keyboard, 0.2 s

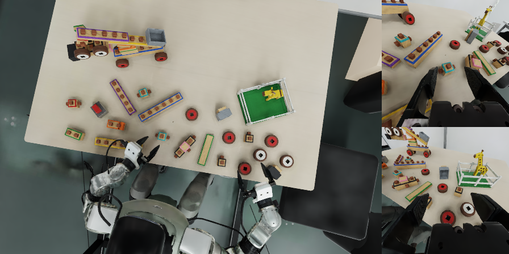R 211 808 -93, -28 37 89, 95 -4 31, 82. L -141 845 2, 60 45 66, 79 -22 -57, 53. Camera 935, 0 100 7, 100 0 0

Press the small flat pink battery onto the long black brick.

L> d24 f5 s9 i1 e1 j4 x1
